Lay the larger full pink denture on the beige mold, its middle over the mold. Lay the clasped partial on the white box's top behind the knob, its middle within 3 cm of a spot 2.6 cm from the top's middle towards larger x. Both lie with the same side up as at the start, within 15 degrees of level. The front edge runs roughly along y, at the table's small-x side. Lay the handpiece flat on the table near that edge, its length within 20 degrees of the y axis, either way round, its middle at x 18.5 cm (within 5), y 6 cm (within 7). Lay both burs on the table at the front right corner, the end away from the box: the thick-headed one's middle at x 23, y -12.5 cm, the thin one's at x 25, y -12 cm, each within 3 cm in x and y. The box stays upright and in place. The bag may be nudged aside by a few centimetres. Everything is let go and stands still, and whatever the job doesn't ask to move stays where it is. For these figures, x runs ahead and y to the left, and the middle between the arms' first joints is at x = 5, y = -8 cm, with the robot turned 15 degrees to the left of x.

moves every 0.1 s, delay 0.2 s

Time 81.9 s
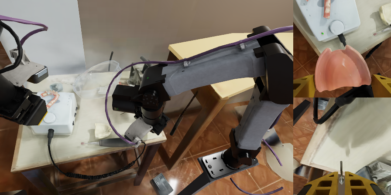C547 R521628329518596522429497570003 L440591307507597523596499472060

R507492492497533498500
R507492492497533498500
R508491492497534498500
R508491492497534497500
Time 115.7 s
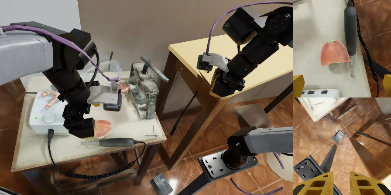C547 R561588339476597507529500596015 L477605317534594501506499400088

L499488494
L499488495
L499488495
L499488495
L499488495
L499488495
L499489496
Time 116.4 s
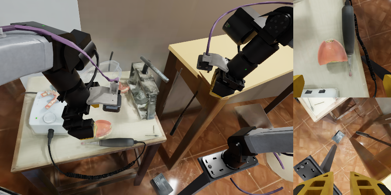C547 R561588339476597507529500596015 L477605316533594500506498400088

L499492497
L500496498
L500499498
hold
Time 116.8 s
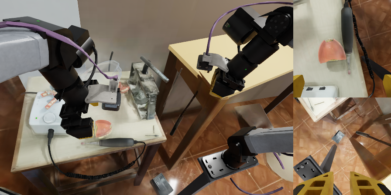C547 R561588339476597507529500596015 L476603316534594501506499400088

hold
hold
hold
hold
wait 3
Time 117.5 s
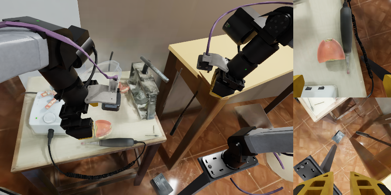C547 R561588339476597507529500596015 L476602315534594501506499400088

hold
hold
hold
hold
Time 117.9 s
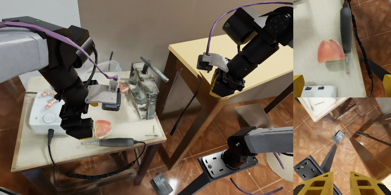C547 R561588339476597507529500596015 L476602315534594501507499400088

hold
